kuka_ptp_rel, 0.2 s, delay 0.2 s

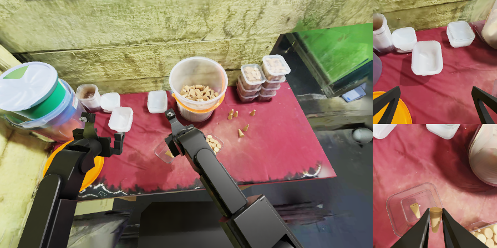R joints -1 -7 31 -90 6 0 62, 470 56 100, 46 27 -85, 52 -86 1, 17. L joints -15 -16 7 105 17 -10 -39, 471 287 145, 78 -11 -61, -14 -99 -1, 98. Torso joints 12. Base. Camera 218 24 654, 49 0 -87, -1 -100 0

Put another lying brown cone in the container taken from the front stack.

R: PTP_REL {A1 -0.40, A2 0.00, A3 0.28, A4 5.64, A5 0.00, A6 -0.56, A7 -3.77}
R: GRIP(10.9)
L: GRIP(100.0)
